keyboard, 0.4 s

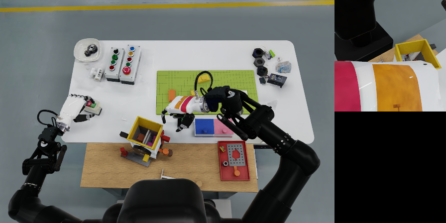R 0 899 345, -46 63 -62, -82 -4 57, 48, tips -72 105 182, -80 179 201, -69 120 145, -87 120 134, -108 124 127. L -345 1066 492, 69 70 20, 0 -27 96, 47, tips -1 134 173, 3 203 183, 17 144 132, 32 153 122, 53 161 116. Camera 1207, -1 91 41, 100 2 0

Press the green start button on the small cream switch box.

R> d24 r4 s1 e3 j1 z6 index 0 1 0 L> a11 f18 w10 i2 q2 j2 z3
